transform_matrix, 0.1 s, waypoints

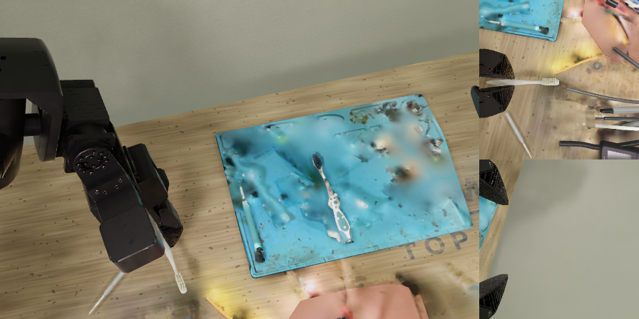R 483 -343 260, 94 24 -24, 25 -97 1, 92. L 509 62 64, -12 -19 -98, -3 98 -18, 8. Camera 162 94 761, 52 -20 -83, -37 -93 0
right matrix: 0.233 0.248 0.940 0.483 0.074 -0.969 0.237 -0.343 0.970 0.015 -0.244 0.260; gripper: 0.092
left matrix: -0.993 -0.032 -0.116 0.509 -0.010 0.983 -0.186 0.062 0.120 -0.183 -0.976 0.064; gripper: 0.008

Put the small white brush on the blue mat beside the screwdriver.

left matrix: -0.984 -0.123 -0.130 0.506 -0.095 0.975 -0.202 0.061 0.151 -0.186 -0.971 0.062; gripper: 0.000
